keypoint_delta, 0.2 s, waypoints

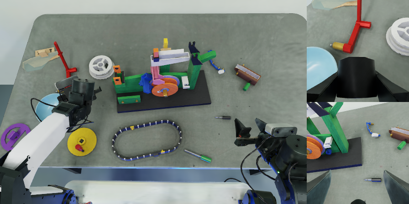R 279 648 237, -23 45 87, 96 27 11, 69. L -295 739 382, -39 68 62, 87 6 48, 46. Camera 851, -1 90 43, 100 1 0

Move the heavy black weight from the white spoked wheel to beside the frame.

R501500501495498499504501500 L502506475456485489536491531
